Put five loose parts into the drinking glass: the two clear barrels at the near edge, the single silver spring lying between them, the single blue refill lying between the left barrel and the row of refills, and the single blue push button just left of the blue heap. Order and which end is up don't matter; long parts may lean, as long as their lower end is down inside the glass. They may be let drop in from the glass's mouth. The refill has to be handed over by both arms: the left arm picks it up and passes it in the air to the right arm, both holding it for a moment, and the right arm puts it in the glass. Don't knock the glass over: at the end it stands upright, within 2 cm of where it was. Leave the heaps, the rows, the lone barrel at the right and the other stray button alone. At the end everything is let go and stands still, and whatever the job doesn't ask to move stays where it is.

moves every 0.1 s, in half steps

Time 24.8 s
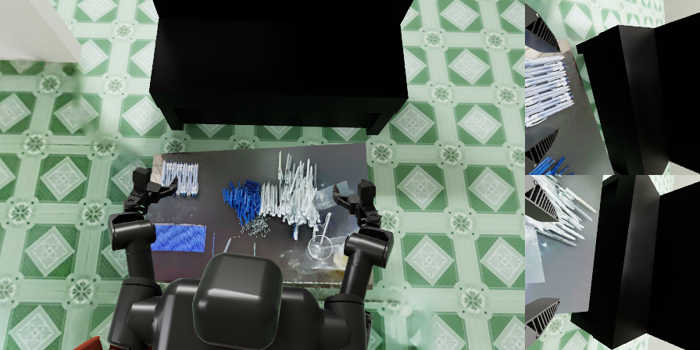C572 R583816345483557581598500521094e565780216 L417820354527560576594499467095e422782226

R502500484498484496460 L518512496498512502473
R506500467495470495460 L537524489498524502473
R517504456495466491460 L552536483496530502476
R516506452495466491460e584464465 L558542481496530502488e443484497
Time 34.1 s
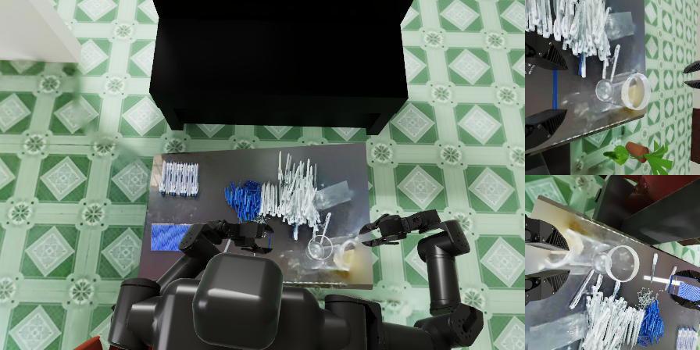C572 R595817291444582487476500597026e616743222 L517830290572568492490500401055e418781230

L573480489500508500490
L573480489500508500490
L575478489500508498490e537506542
L573480489500508498490e534502546
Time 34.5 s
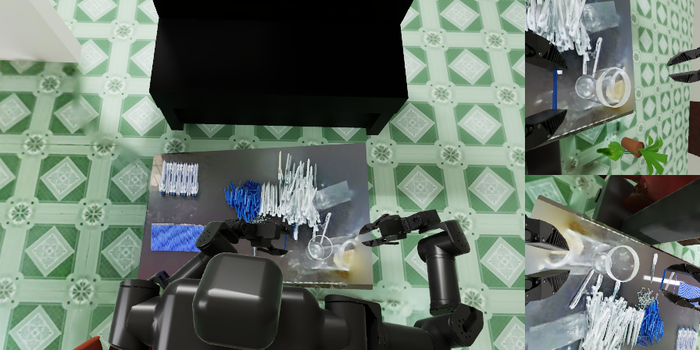C572 R595817291444582487476500597026e616743222 L531826288572568488485499401055e426783236

L573482491502508500490
L575484489500506500490
L575488489500506500490
L575492491500508500490e540494549
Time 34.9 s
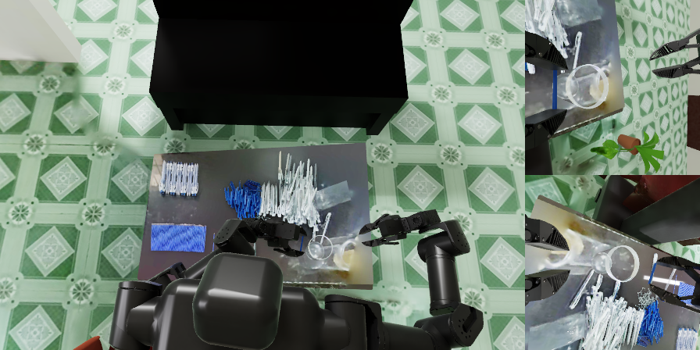C572 R595817291444582487476500597026e616743222 L546823286572568485480499402055e435783242

L569496491500506500490e533492552
L542498497
L537500493502506500490
L537502493
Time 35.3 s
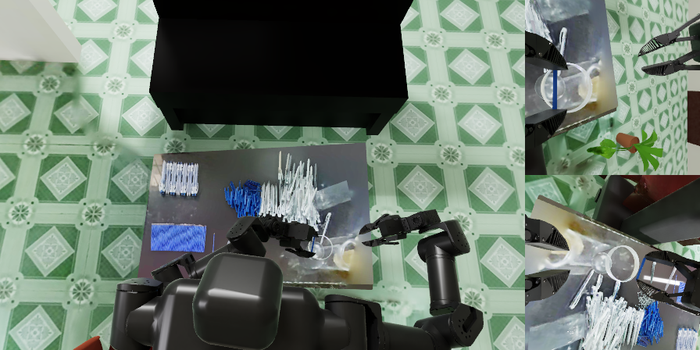C572 R595817291444582487476500597026e616743222 L555823285571568483477500403055e440782249

L537498493500504498490e516490534
L526500495e502490536
L514508502502504502490
L514510496
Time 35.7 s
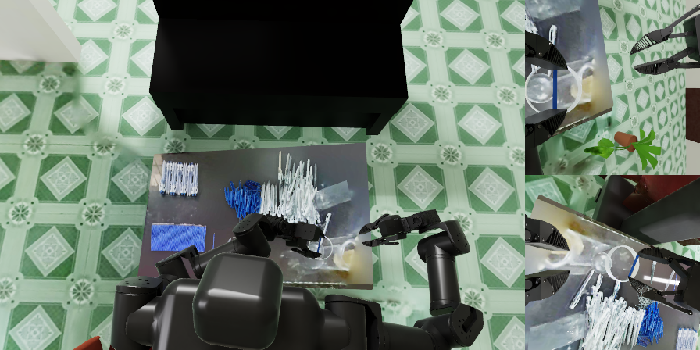C572 R595817291444582487476500597026e616743222 L559823285572567482475500403055e442780254

L515508494500504500490
L514504496e499492526
L508508499e494490531
L500516502502504502490
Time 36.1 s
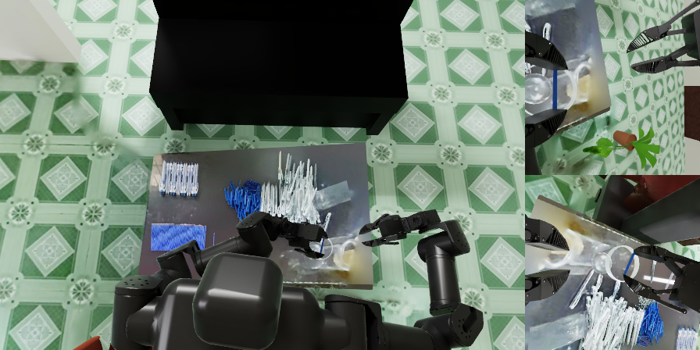C572 R595817291444582487476500597026e616743222 L562824284572567480473500404055e443779258

L498518498
L500512498500502500517
L500506496500500500517
L500504498500500500514e492494515
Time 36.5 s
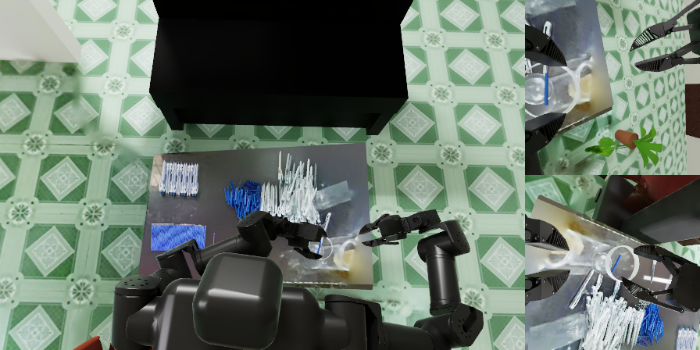C572 R595817291444582487476500597026e616743222 L562826284571567479472500404065e443779259

L500502498500500502506e492494515
hold
hold
L501500496
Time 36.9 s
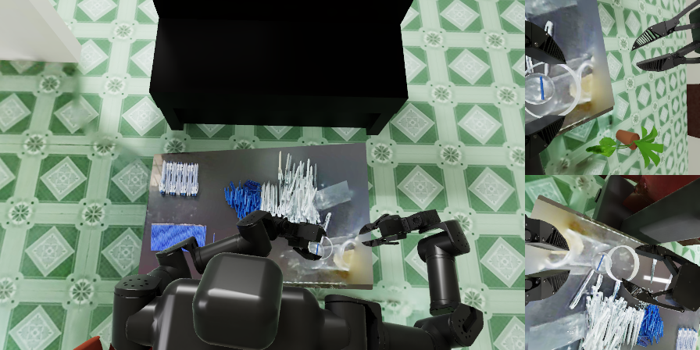C572 R595817291444582487476500597026e616743222 L562826284571567479472500404071e442778261

hold
hold
hold
hold
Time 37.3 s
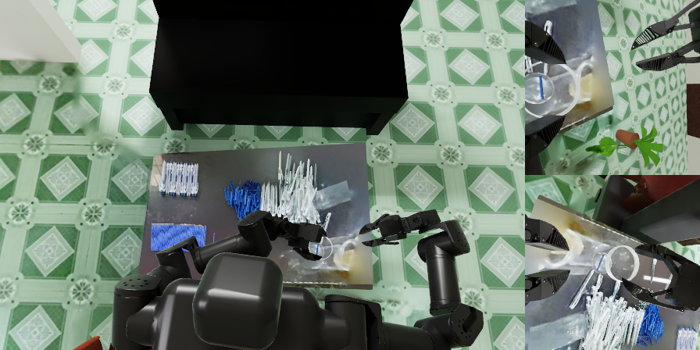C572 R595817291444582487476500597026e616743222 L562826284571567479472500404071e442778261

hold
hold
L488482503500492500460
L475464507500486500460
L455470512500482500460
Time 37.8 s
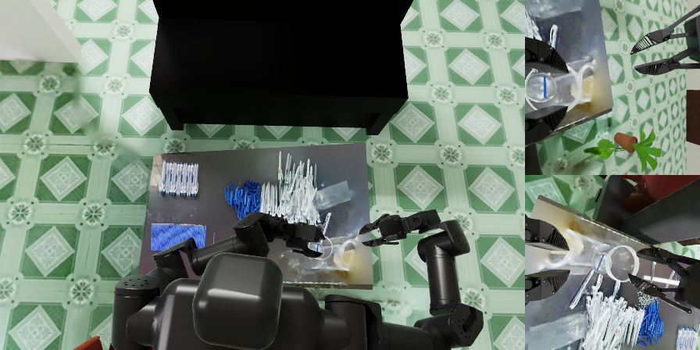C572 R595817291444582487476500597026e617743222 L558822285572568484478500402040e438779259

Re511480507 L437486516500482500469
R480500500502494498500e513478506 L428496517498482502481e433504482
R459500497501488496500 L428496517500482502489e436500484
R433500498502486498500 L430494519500482500500
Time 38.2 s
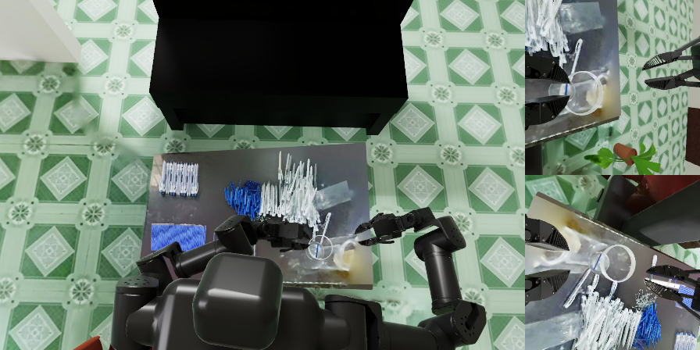C572 R591817292446583486473499596026e618740223 L546821288572568492489500401017e428779256

R429500497502486498500 L429498515498482500500
R425500497504486498500 L430500517498482500500
R423502497504486498500 L429500515500482500500
R423500497504486500500 L427504515500482502500
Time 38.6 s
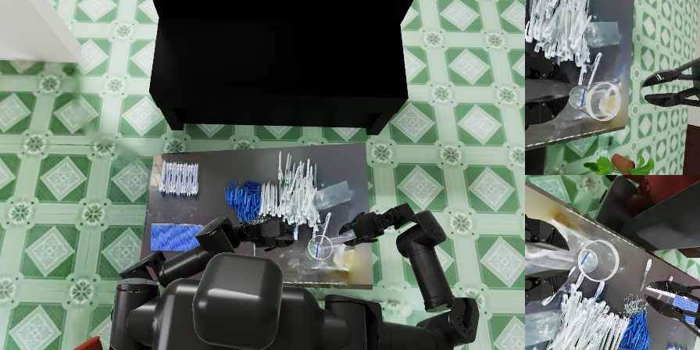C572 R576817292451585482463498593026e617742223 L531821292573569502503499400016e416779247

R423500497504486500500 L429506515498482502500
R423500497504486498500 L430506517498482502500
R421500498504486498500 L428506517498482500500
R421502498504486498500e488518520 L427506515498482500500
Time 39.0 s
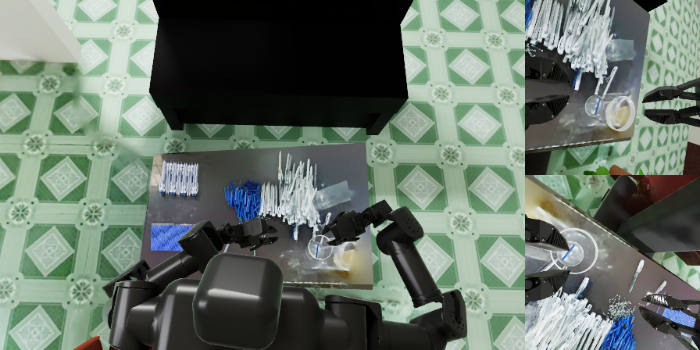C572 R561817291455587479454497589026e614747225 L517822295571569510515498401016e407777239

R423504497504486500500e487518524 L425508515500482502500
R425506497504484500500 L427506515500482502500
R425510497502486498500 L428506517498482502500
R423512497502486498500 L428506517498482502500
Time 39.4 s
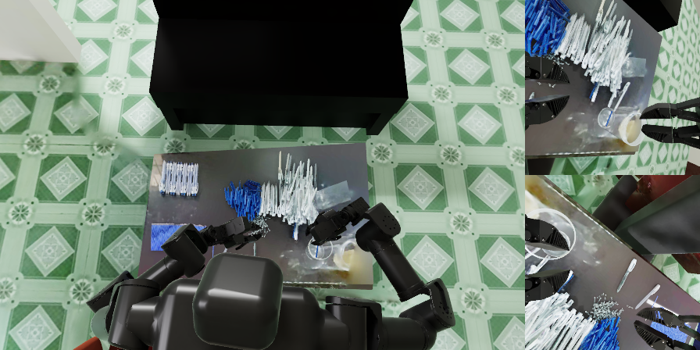C572 R549819291459588478447497584026e611752229 L504823297569570517526498403016e401775232

R423514497504486500500 L428506517500482502500
R425520497504486500500e476524531 L427508515500482500500
R429524495502486498500e474522535 L425508515500482500500
R431526496502486498500 L424510518498482502500
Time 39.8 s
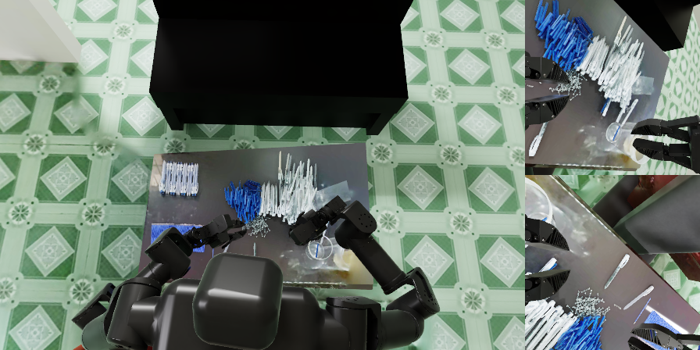C572 R533823292464590476438496578026e604759235 L488824301566571526539498408016e395770222

R431528494502486498500 L426508517498482502500
R433532494502486498500 L426506517500480502500
R433534494502486498500 L425508515500482502500
R435536496502486498500e466516538 L425508515498482502500
